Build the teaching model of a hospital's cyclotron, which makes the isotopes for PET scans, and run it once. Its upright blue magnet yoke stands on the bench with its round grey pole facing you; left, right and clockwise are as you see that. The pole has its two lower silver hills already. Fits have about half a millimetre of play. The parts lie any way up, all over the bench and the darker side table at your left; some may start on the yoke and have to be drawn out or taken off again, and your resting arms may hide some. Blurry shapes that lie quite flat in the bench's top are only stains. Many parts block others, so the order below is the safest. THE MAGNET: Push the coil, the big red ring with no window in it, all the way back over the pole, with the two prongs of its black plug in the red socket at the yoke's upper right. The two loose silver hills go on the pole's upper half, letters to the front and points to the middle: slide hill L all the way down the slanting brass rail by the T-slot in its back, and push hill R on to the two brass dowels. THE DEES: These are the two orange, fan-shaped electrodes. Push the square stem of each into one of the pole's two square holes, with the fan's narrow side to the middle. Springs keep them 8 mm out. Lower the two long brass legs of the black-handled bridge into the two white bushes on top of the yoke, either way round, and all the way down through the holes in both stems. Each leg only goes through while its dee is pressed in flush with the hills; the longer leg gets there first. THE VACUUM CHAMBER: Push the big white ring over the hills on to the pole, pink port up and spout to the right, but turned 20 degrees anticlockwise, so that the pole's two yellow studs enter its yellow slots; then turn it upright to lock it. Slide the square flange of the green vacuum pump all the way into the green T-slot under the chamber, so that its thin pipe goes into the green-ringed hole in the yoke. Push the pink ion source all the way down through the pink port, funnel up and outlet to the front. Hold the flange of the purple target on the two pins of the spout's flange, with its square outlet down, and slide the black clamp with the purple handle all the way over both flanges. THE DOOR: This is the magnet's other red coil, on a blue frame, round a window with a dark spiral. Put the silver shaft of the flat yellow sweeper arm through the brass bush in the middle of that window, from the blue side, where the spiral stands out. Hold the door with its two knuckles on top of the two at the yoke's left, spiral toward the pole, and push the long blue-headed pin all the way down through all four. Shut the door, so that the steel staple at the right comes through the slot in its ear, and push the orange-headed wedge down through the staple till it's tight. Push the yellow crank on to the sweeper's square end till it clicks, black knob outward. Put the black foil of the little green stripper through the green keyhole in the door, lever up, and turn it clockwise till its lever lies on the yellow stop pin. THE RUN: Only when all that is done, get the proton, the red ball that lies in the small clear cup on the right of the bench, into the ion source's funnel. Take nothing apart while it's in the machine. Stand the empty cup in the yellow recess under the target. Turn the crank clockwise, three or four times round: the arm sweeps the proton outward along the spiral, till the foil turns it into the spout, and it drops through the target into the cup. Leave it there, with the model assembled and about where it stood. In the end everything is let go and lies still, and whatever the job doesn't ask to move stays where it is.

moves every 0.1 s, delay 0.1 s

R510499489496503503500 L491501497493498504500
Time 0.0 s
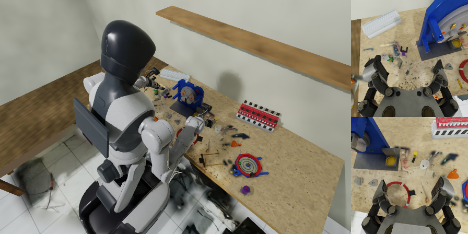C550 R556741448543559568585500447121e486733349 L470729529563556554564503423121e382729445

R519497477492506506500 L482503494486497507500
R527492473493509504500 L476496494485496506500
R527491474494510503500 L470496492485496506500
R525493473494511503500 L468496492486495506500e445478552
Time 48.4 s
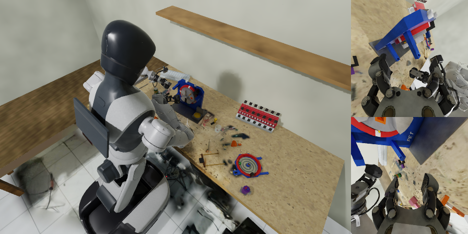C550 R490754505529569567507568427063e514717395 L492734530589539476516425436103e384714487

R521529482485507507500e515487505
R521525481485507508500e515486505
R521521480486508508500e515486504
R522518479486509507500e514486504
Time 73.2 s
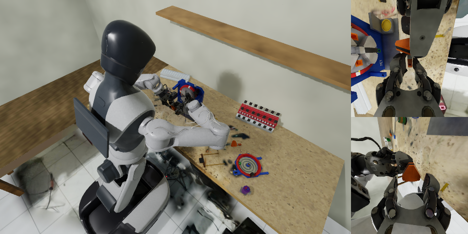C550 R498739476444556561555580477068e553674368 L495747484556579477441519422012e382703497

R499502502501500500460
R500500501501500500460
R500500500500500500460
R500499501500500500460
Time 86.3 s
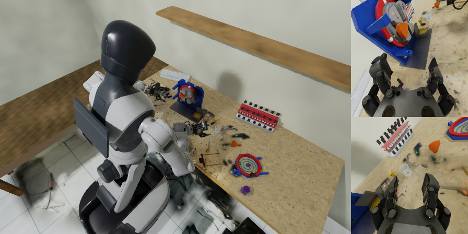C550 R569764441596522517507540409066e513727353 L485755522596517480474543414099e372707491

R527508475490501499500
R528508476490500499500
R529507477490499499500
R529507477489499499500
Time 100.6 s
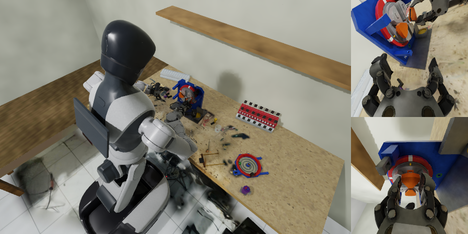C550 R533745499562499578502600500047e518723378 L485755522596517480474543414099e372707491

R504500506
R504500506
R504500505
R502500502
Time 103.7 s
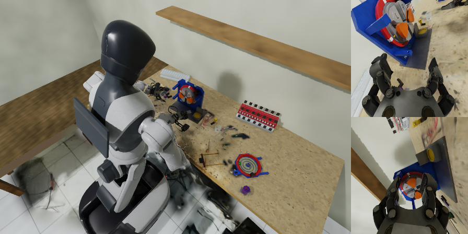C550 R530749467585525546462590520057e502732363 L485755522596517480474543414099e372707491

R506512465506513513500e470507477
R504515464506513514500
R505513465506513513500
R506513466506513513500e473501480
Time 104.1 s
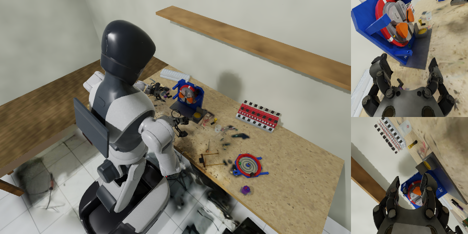C550 R533754453587537533452579537057e493733355 L485755522596517480474543414099e372707491

R506513466507513513500e468501479
R503515464507513514500
R503514465507513513500
R504512466507513512500e473496482
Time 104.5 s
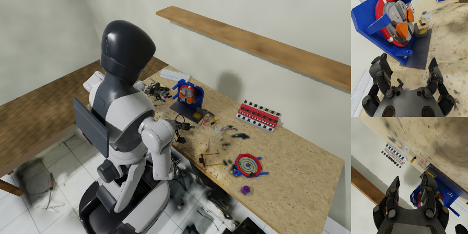C550 R536759440583551522446565554057e484733348 L485755522596517480474543414099e372707491

R504512466507512512500e467495482
R501514465507512514500
R501511466507512514500
R503508467507512513500e476492486
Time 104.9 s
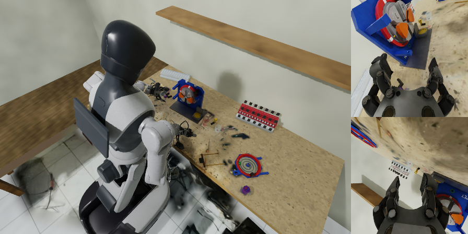C550 R537765426575564514447548570057e475731341 L485755522596517480474543414099e372707491

R503508467507512512500e472491488
R501509466508513514500
R502506467508512514500
R504503467507511513500
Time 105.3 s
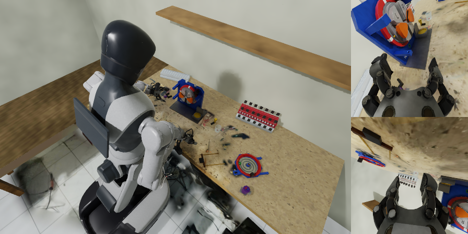C550 R538769414563577510452528583057e468728336 L485755522596517480474543414099e372707491

R504502467506511513500e481492494
R505501467506512513500e479493498
R504501467506513514500
R506500468505512513500
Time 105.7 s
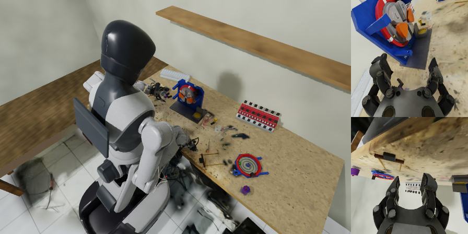C550 R539770401548587509463510592057e463726333 L485755522596517480474543414099e372707491

R505498480502507507500
R506499484501506506500
R505501484502506509500e500504510
R508499483501507507500e501505511
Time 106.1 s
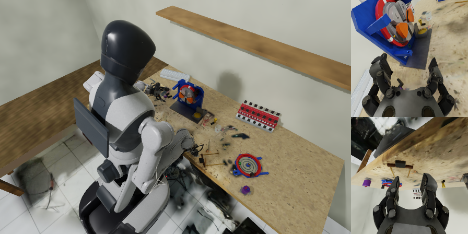C550 R540771393536593508473502596057e462726333 L485755522596517480474543414099e372707491

R504499490501505505500
R503503495500504504500
R504506495499504504500
R504507496499504504500
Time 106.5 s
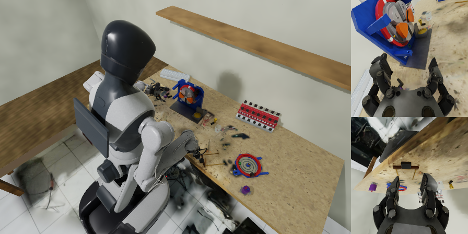C550 R542771389529595506480500598057e462727338 L485755522596517480474543414099e372707491

R501504498499502503500e460502581 Le500500500
R499501500e462501575
R492502508504504504500e481497539
R497501502
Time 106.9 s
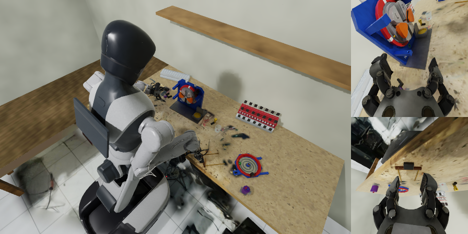C550 R543772388527596504482501598057e454728356 L485755522596517480474543414099e372707491

hold
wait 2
R502500503499499499500e500500507
R509500509498498497500e505502508
R517499520498496495500e513506507
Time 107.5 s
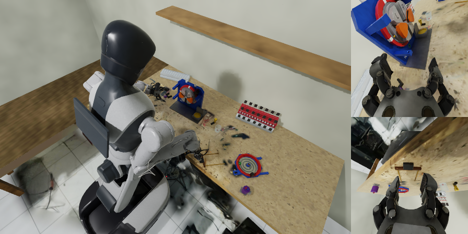C550 R543773388528596504482501598057e454728358 L485755522596517480474543414099e372707491

R527497530496493491500e522509507
R537493540494491486500e529510509
R544486548493490482500e535510511
R551477556491488478500e542510513
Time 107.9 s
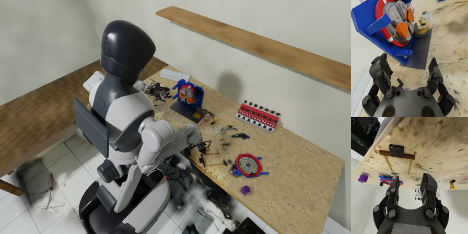C550 R553771398539592501476510597057e460731361 L485755522596517480474543414099e372707491

R555466561488486473500e548508515
R558452566486484467500e552504516
R557439570485483462500e556500517
R553425572483483457500e559495518
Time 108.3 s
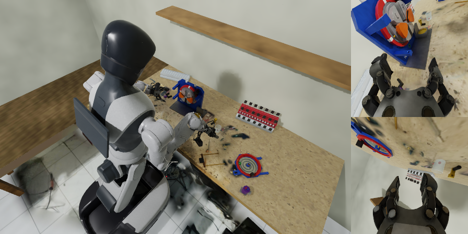C550 R579754425577564497468542585057e481734368 L485755522596517480474543414099e372707491

R544413573480483453500e561489518
R532405573479483449500e562483517
R520404572477483446500e561478515
R507410568474484444500e559472512
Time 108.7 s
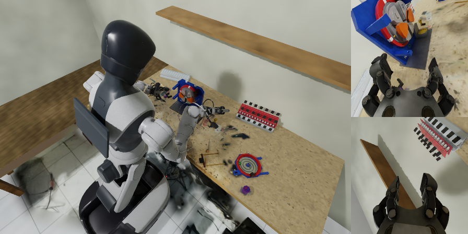C550 R594718455599499510494578562057e505729375 L485755522596517480474543414099e372707491

R496422563473485444500e556468509
R490439556471486445500e552465506
R490460547468489448500e547462502
R495480536467491451500e542461499
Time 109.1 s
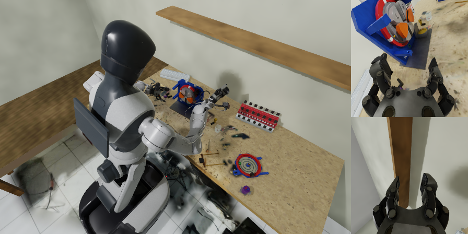C550 R589688481566439544551579534057e526716379 L485755522596517480474543414099e372707491

R505497524467493455500e537461496
R518511511467497460500e532463494
R528519500468500465500e526466492
R534521490471501471500e521469491
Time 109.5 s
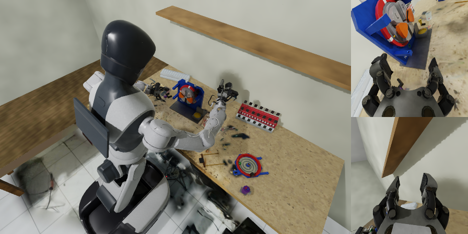C550 R590689492519442579589544511057e540702378 L485755522596517480474543414099e372707491

R537520483475502477500e517473491
R535517480479503482500e513479492
R528513482485503487500e509485493
R518507488491502493500e505491496
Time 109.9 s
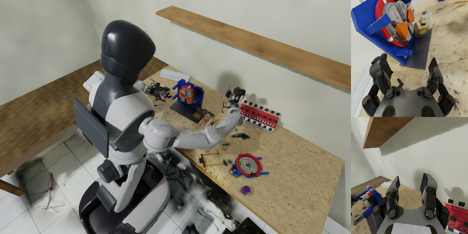C550 R602698486507468594599516498057e546692375 L485755522596517480474543414099e372707491

R507504495496501497500e502496498
R501501498
hold
hold
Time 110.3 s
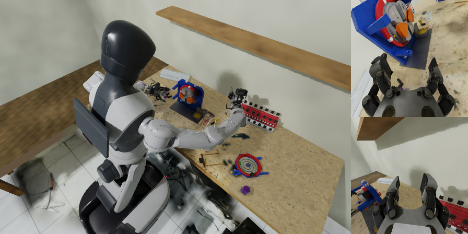C550 R605699484507472596599512496057e547690374 L485755522596517480474543414099e372707491

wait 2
R497501502499499499500e500499500
R488504508496496497500e501497500
R474508515491492494500e503493499
R459514520487488490500e505490498
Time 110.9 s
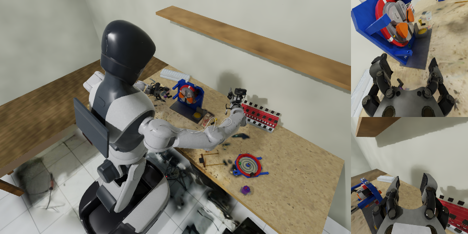C550 R602701486503477597600508499057e548689374 L485755522596517480474543414099e372707491

R450522519483485487500e506487497
R443532515479483484500e506484496
R440541507477481481500e507481495
R440551495474480478500e507479494
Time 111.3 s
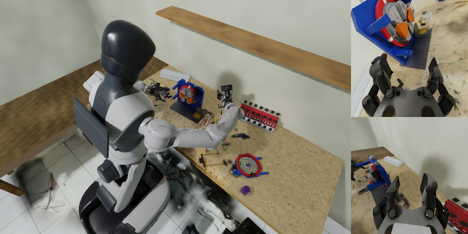C550 R581713493479506598597491522057e550684373 L485755522596517480474543414099e372707491

R444561480472480476500e507478491
R451566464472480475500e507477489
R461570448471480473500e506476488
R471569433471480472500e505475486
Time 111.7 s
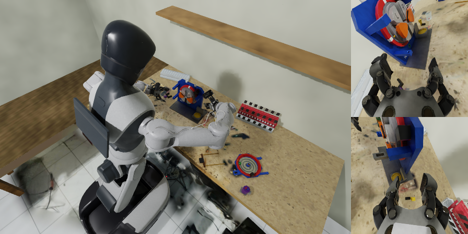C550 R559740482464554576579474556057e553675369 L485755522596517480474543414099e372707491

R481563422472480473500e504475485
R490556414474480474500e503476484
R496547411476480474500e502477483
R498537410478481476500e501479482
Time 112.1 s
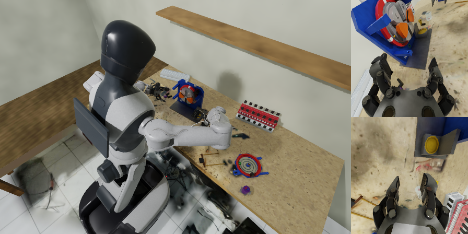C550 R553766449478590537547476585057e554665363 L485755522596517480474543414099e372707491

R497526415481482479500e499480481
R496517420484483482500e498482480
R493510428487484485500e498483480
R490505438490485487500e497485481
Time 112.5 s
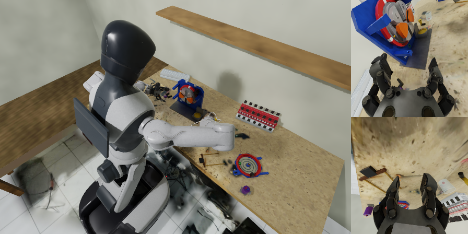C550 R554776414503600509517491598057e554658356 L485755522596517480474543414099e372707491

R486501448493486490500e497487483
R483497457495488492500e496489484
R482495465497490494500e496491485
R482495474498492496500e497493487
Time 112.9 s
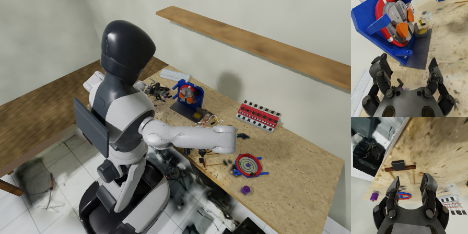C550 R549777394517599501496499600057e553653349 L485755522596517480474543414099e372707491

R485495481499494497500e497495490
R488496488500495498500e498496493
R492497493e499498495
R497499497e499499498
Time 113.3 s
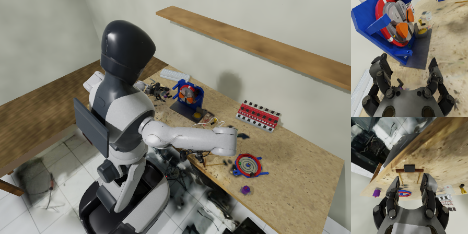C550 R544775387521598502488501599057e552651346 L485755522596517480474543414099e372707491

hold
hold
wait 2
R503508500
R505516500
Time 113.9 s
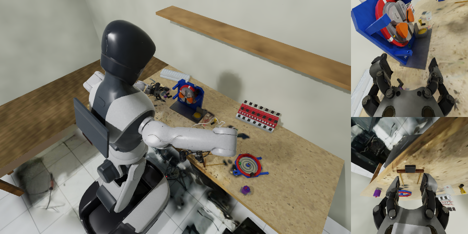C550 R544775386521598502488501599057e552651346 L485755522596517480474543414099e372707491

R505518499
R503516499
R503513500
R502508500
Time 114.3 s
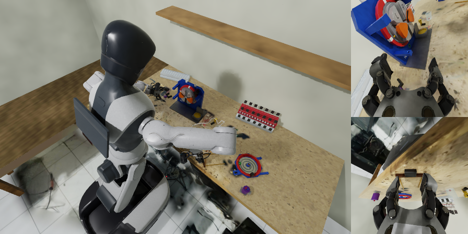C550 R545781386521598502488500599057e553655349 L485755522596517480474543414099e372707491

R501506500
R501507501
R502508501
R502508500
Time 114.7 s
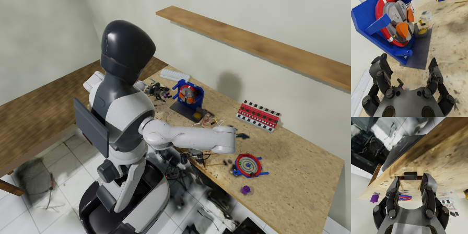C550 R546784386521598502488501599057e553657351 L485755522596517480474543414099e372707491

R502507500
R502506500
R501503501499500499460
R500501501499500499460
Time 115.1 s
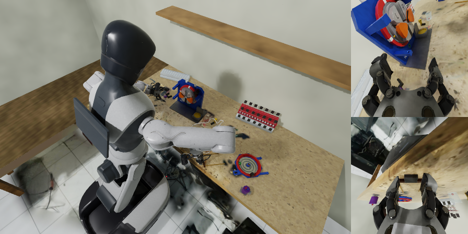C550 R547787386522598502488501599051e554658352 L485755522596517480474543414099e372707491

R500501501500499500460
R500501500500500500466
R500501499500500500466
R500501499500500500466
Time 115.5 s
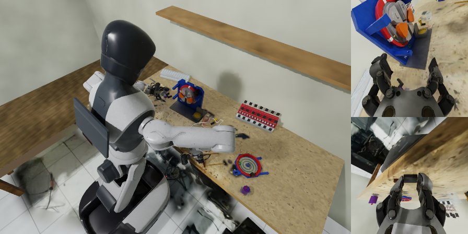C550 R547787387522598502487501599035e553657352 L485755522596517480474543414099e372706491

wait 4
R500479499 L502488503498498502500
R500457499 L505476506497496503500
R496450515504506502490 L508469508496497500500
R494452527507512503490 L509471507495498499500
R492459536510514503490 L510471508495498499500
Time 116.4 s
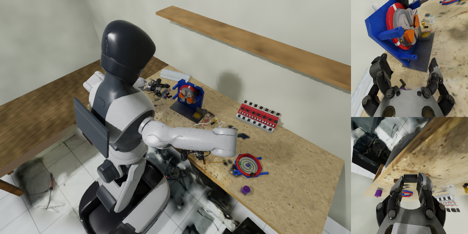C550 R545772388519598501494500600035e551650344 L488746524597518483477538410099e370705492

R491464543512515503490 L511468508495499498500
R490468543512515503490 L511469509495499498500
R490470542512514503490 L512470510495499497500
R491471540513513503490 L512469509495499496500
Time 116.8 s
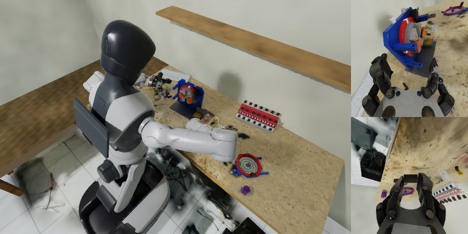C550 R540759403515598511518486597035e550648340 L492735528597515483479531407099e371704494

R492471539513513503490 L512470508494499496500
R493471537512513503490 L512470508494499495500
R494471537512513502490 L512469508494500493500
R494472534512512501490 L507482506496500496500
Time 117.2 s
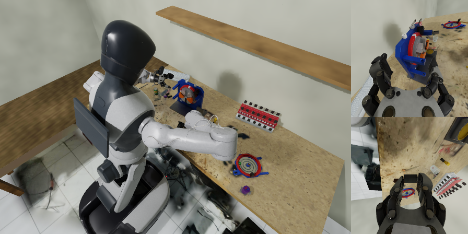C550 R536748418514596525539471587035e550646341 L497723531598507483482523404099e374703495

R494475531511511502490 L503494503
R495483521508507502490 Le499493505
R497482522508507501490 Le498492506
R496478525510510502490
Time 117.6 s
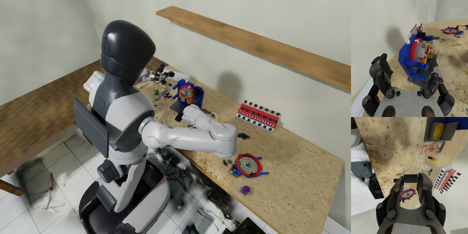C550 R534740430516592537553461575035e550645344 L498720532599504483483521404099e375702496

R496481521508507501490
R496482520508507501490
R496478525510510502490
R496482520508507501490
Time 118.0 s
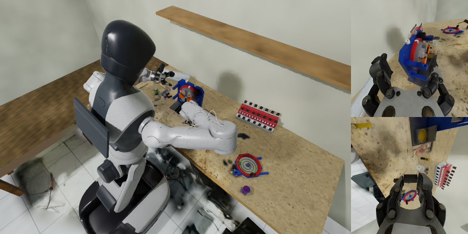C550 R533732439519587546565454561035e550644347 L498720532598505483483521404099e375702497

R497482521508507501490
R497478525510510502490 Le498493505
R498481521508507501490 Le498492505
R498481520508506501490
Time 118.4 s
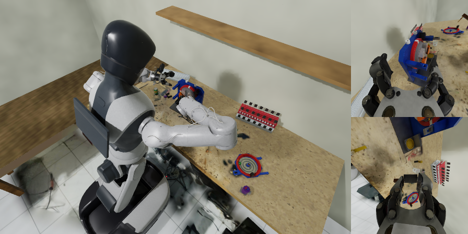C550 R532724448524581554573449545035e551642351 L498720532599505483483521404099e375701498

R499477524511510501490
R499481521509507501490
R497482520508506501490
R499477525511510502490
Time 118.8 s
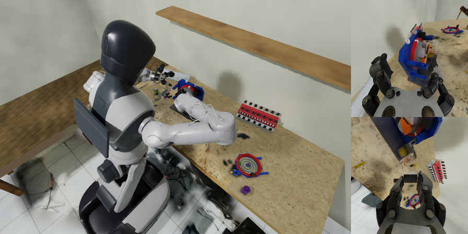C550 R532717457529574561579445529035e551641356 L498720532598505483483521404099e375700498

R498481521509507501490
R498482521508506501490
R498478525511509502490
R498480522509506502490 Le499494504
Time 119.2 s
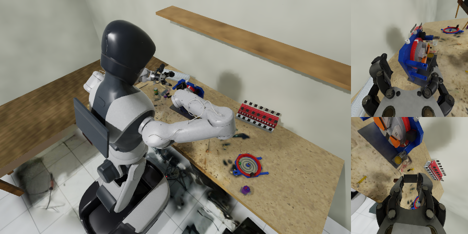C550 R532708466536566566583445510035e551641363 L498720532598505483483521404099e374699498

R497481522508506502490 Le499494504
R500477526511509502490
R497480523509506501490
R497482523509506502490
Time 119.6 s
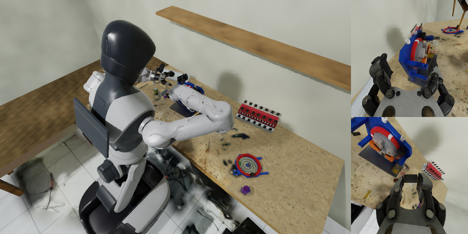C550 R532700476542558570584447493035e550640370 L498719532599505483483522404099e374698499

R499478527512508503490
R498481523510506502490
R497482523509506502490
R498479527511508503490e505561526
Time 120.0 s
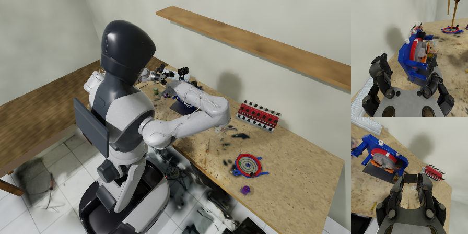C550 R532692485548548573584451476035e549643378 L498720532598505483483521404099e374698499

R496486523509507505490
R495490523509506506490
R497482529512507505490
R497486525510506505490
